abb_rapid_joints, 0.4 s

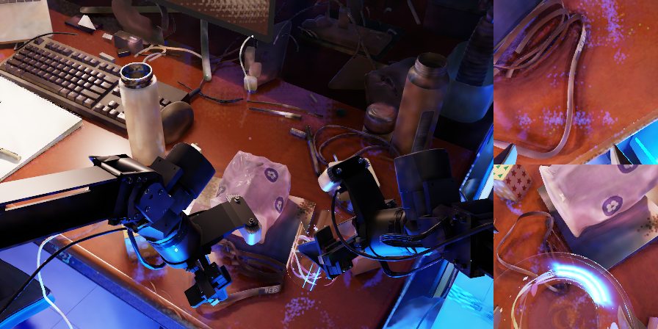R joints 17 89 61 -19 -29 -13, 374 -109 126, 42 64 -64, 70 -68 -22, 77. L joints -32 105 79 -42 12 26, 337 45 70, 16 -36 -92, -88 -48 4, 63. Camera -129 -36 719, 74 5 -68, 7 -100 0
T_ROB_R: MoveAbsJ [16.7,89.3,61.1,-18.8,-29.0,-13.1], vmax, fine, tool0;
T_ROB_R: g_MoveTo 77.2;
T_ROB_L: MoveAbsJ [-32.5,105.0,79.2,-42.3,12.2,26.3], vmax, fine, tool0;
T_ROB_L: g_MoveTo 63.4;

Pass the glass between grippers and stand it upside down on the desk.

T_ROB_R: MoveAbsJ [14.6,86.5,56.0,-2.3,-40.9,18.5], vmax, fine, tool0;
T_ROB_R: g_MoveTo 61.3;
T_ROB_L: MoveAbsJ [-26.6,93.9,67.6,-30.4,28.1,6.6], vmax, fine, tool0;
T_ROB_L: g_MoveTo 87.8;
